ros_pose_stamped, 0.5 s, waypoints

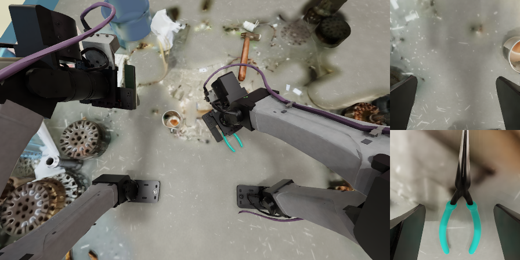R 225 -93 15, 20 14 -97, 58 -82 0, 75. L 258 227 174, 54 -4 -84, -10 -100 -1, 86. Camera 58 1 556, 29 3 -96, 5 -100 -2
right_pose: {position: {x: 0.2247, y: -0.0928, z: 0.0154}, orientation: {x: -0.945, y: -0.302, z: -0.118, w: 0.036}}
right_gripper: {position: 0.0747}
left_pose: {position: {x: 0.2575, y: 0.2269, z: 0.1743}, orientation: {x: 0.959, y: -0.047, z: 0.280, w: 0.010}}
left_gripper: {position: 0.0862}

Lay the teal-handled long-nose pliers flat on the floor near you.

right_pose: {position: {x: 0.2398, y: -0.0995, z: 0.0980}, orientation: {x: -0.941, y: -0.283, z: -0.177, w: 0.053}}
right_gripper: {position: 0.0821}
left_pose: {position: {x: 0.2576, y: 0.2271, z: 0.1743}, orientation: {x: 0.959, y: -0.047, z: 0.280, w: 0.009}}
left_gripper: {position: 0.0870}
